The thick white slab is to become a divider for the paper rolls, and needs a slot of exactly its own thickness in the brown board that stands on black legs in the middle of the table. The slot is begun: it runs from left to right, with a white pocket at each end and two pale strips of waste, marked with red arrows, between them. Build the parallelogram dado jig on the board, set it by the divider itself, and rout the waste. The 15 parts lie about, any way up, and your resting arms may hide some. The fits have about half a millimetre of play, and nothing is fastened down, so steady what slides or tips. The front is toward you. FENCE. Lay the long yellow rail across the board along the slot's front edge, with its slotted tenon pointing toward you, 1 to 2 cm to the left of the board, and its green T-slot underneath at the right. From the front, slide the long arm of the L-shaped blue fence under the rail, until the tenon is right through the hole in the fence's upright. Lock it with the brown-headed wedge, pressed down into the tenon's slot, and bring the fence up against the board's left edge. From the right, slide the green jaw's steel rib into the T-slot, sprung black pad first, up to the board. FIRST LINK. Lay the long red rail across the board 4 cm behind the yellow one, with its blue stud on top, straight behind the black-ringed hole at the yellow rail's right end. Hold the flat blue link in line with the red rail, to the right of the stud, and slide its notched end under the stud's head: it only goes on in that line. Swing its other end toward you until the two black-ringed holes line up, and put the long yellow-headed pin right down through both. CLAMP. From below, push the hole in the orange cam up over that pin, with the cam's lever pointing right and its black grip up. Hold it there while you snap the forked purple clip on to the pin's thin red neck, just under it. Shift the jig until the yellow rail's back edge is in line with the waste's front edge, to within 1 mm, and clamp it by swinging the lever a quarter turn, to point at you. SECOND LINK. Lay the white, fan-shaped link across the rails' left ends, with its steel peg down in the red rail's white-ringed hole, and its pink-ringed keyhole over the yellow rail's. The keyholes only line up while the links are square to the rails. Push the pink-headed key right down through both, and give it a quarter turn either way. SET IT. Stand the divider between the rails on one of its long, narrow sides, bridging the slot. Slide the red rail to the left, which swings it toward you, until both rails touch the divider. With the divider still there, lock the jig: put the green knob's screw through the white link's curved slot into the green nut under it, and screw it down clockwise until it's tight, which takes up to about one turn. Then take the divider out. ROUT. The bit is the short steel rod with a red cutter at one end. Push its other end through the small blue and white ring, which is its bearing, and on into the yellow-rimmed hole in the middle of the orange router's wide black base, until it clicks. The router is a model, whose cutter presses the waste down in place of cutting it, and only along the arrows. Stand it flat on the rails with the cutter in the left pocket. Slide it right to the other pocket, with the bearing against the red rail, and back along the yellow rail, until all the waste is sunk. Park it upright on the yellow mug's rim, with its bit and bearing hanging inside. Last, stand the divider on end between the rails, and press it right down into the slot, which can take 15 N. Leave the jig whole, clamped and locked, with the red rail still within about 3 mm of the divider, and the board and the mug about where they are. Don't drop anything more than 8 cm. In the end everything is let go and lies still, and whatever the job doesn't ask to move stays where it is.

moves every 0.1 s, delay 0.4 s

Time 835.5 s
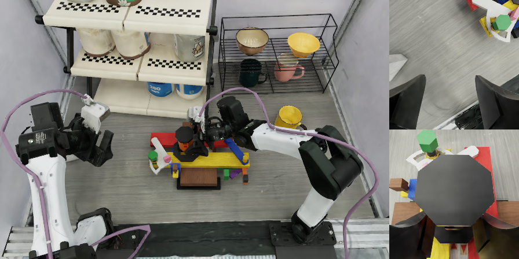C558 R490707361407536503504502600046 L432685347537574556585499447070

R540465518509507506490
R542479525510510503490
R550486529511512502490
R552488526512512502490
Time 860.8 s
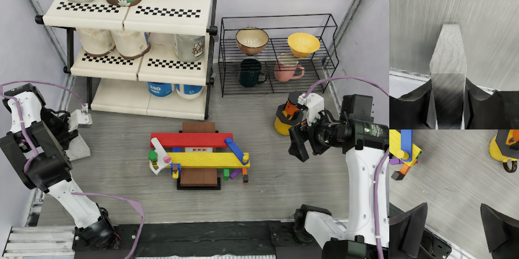C558 R574684351462573556581497559075 L390716366529595509531499405028

L544467491501509499490
L544472492500507499490
L541475493500504499490
L543474493501503499490
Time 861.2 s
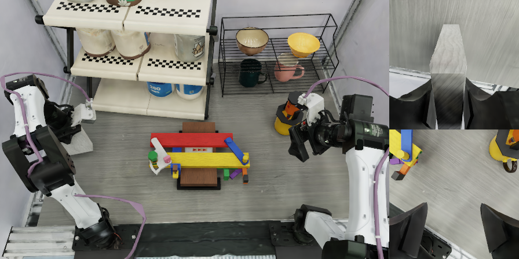C558 R574684351462573556581497559075 L397705367528595509523502403028

L544473494502501499490
L542474494502501499490
L544475494502500498490
L544476494501500498490
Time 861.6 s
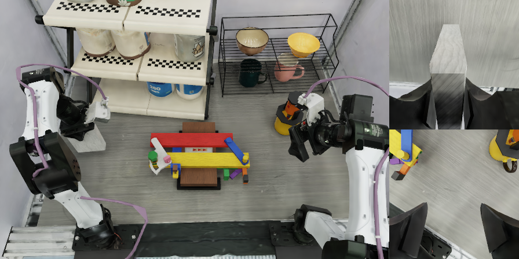C558 R574684351462573556581497559075 L410700366530595503511500401028

L543477494501500498490
L545478494502500498490
L545479493502499498490
L545480493502498498490
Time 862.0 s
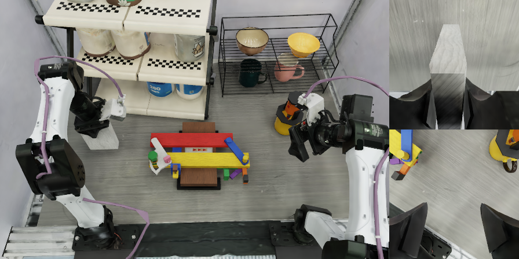C558 R574684351462573556581497559075 L423695366530595500505498400028

L546481493503498498490
L546483494503497498490
L544486495503496497490
L545487497503495497490
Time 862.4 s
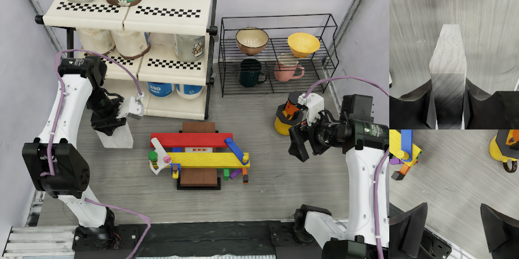C558 R574684351462573556581497559075 L437692366529596497500497400028

L545489500504495498490
L546491501503495498490
L547495504503495498490
L548497506503494498490
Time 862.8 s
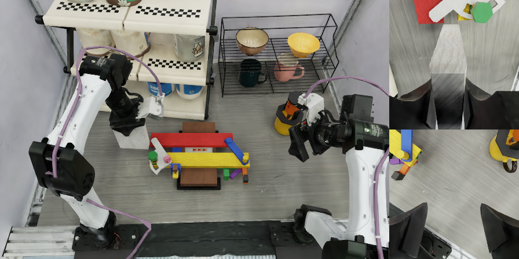C558 R574684351462573556581497559075 L451689363529596495497496400028

L547497507504494497490
L549496506505494497490
L549496506505495497490
L549497507505495497490
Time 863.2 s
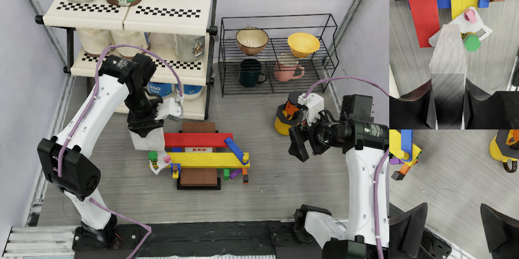C558 R574684351462573556581497559075 L465687361529596494496495400028

L549498507504495496490
L545499507504494496490
L537498507504495496490
L532497507504495496490
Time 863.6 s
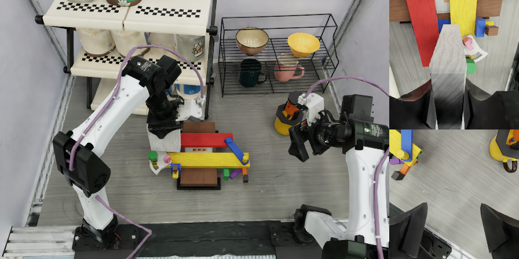C558 R574684351462573556581497559075 L478688360528596495497495400028

L528496507505496496490
L522495507505496496490
L521496506504497496490
L520496507504497495490
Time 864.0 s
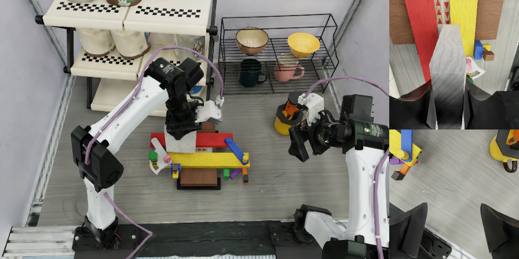C558 R574684351462573556581497559075 L490689360527596494498495400028

L520496507504497495490
L517496506504497495490
L517496506504498495490
L518495507505498495490
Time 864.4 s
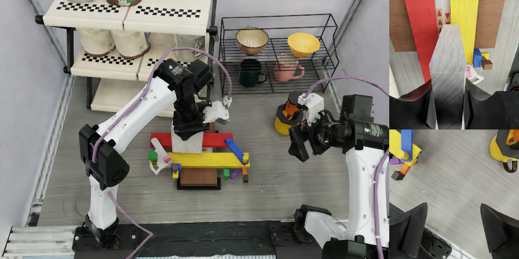C558 R574684351462573556581497559075 L495690360527596495499495400028

L519495507505498495490
L520496507505498495490
L517495507505498495490
L514495508505498495490
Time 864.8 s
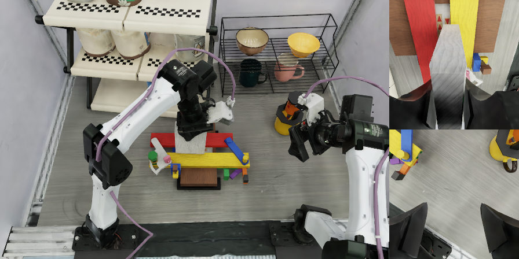C558 R574684351462573556581497559075 L497691360527596495500495400028

L512494508505498495490
L511494508504498495490
L511494508504498495490
L511494508504498495490
